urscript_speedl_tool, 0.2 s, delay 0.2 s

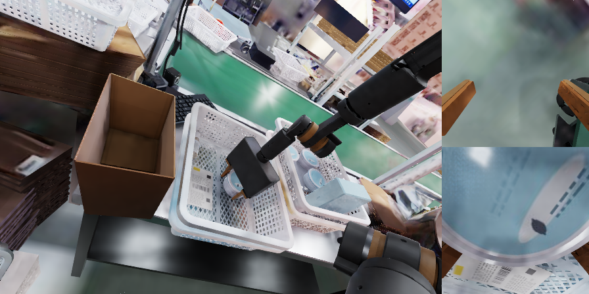R 278 446 386, -6 100 2, 50 5 -87, 71. L -291 910 -335, -13 98 16, 75 -1 66, 72. Base. Head -49 54. Camera 509, 33 60 73, 88 -48 0

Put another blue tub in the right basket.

speedl(in_tool([0.007, 0.009, -0.049, -0.04, -0.01, 0.03]), a=5) # right
rq_move(47) # right
speedl(in_tool([0.000, 0.000, 0.000, 0.00, 0.00, 0.00]), a=5) # left
rq_move(0) # left
set_base([0.000, 0.000, 0.00])
set_head([0.00, 0.00])
